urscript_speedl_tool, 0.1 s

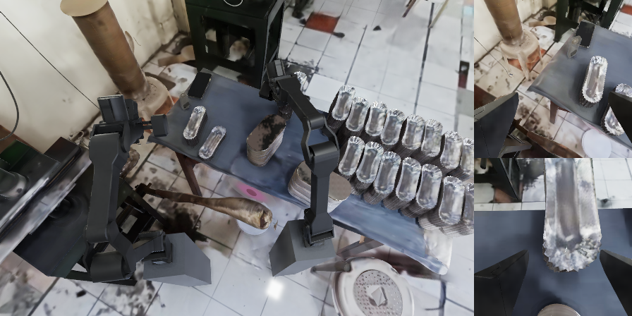R 178 766 692, 27 79 55, 89 1 -45, 68. L -312 621 473, -7 65 76, 100 -1 10, 86. Camera 915, -2 87 48, 100 2 0

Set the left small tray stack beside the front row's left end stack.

speedl(in_tool([-0.089, 0.037, -0.158, 0.02, -0.07, -0.07]), a=5) # right
rq_move(52) # right
speedl(in_tool([0.000, 0.000, 0.000, 0.00, 0.00, 0.00]), a=5) # left
rq_move(1) # left
